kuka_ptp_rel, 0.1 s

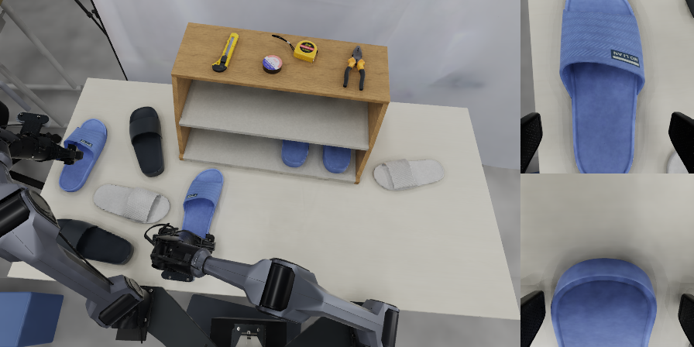R joints 70 141 -117 -20 65 -92, 181 186 18, 35 1 -94, 5 100 3, 99. L joints 42 118 -92 -21 55 60, 376 578 109, 41 -3 -91, -8 -100 0, 98. Camera 2 -4 893, 42 1 -91, 8 -100 3

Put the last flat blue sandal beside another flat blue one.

R: GRIP(99.4)
L: PTP_REL {A1 -0.13, A2 1.09, A3 1.44, A4 -0.96, A5 -2.47, A6 1.23}
L: GRIP(99.0)
